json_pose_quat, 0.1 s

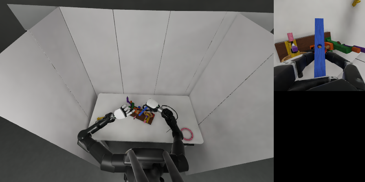R 449 -29 263, 11 43 -89, 52 74 43, 17, tips -7 131 175, -5 169 176, -9 119 109, -35 125 113, -59 129 105. L 372 76 386, 57 -81 -12, -49 -46 74, 29, tips 8 124 181, 8 176 179, 12 121 112, 39 124 115, 64 129 106. Camera -107 55 1200, 64 -1 -77, 1 -100 1
{"right": {"position": [0.449, -0.029, 0.263], "rotation": [0.008, -0.278, -0.933, -0.230], "gripper": 0.017, "thumb": [-0.007, 0.131, 0.175], "index": [-0.005, 0.169, 0.176], "middle": [-0.009, 0.119, 0.109], "ring": [-0.035, 0.125, 0.113], "little": [-0.059, 0.129, 0.105]}, "left": {"position": [0.372, 0.076, 0.386], "rotation": [0.519, 0.747, -0.042, 0.412], "gripper": 0.029, "thumb": [0.008, 0.124, 0.181], "index": [0.008, 0.176, 0.179], "middle": [0.012, 0.121, 0.112], "ring": [0.039, 0.124, 0.115], "little": [0.064, 0.129, 0.106]}}

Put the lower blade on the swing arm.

{"right": {"gripper": 0.000, "thumb": [-0.007, 0.130, 0.175], "middle": [-0.009, 0.119, 0.108]}, "left": {"position": [0.360, 0.053, 0.354], "rotation": [0.438, 0.736, -0.121, 0.502], "gripper": 0.034, "thumb": [0.008, 0.125, 0.180], "index": [0.008, 0.175, 0.179]}}
